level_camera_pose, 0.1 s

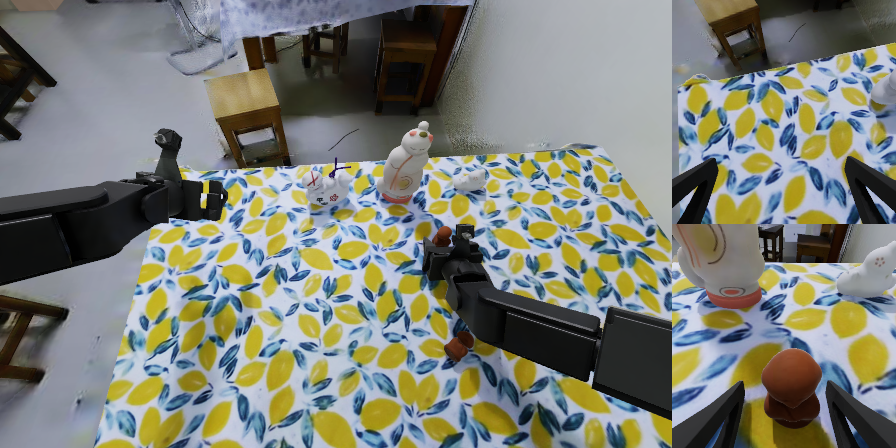R 238 603 308, -6 43 90, 100 0 7, 64. L -257 460 337, 11 74 66, 99 -1 -16, 96. Base. Camera 622, 0 86 50, 100 0 0
R559651327494543590600500507064 L436615334511574566599499484096 B500500500

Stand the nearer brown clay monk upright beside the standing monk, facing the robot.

R560650327494543590600499507064 L436615334511574566599500484097
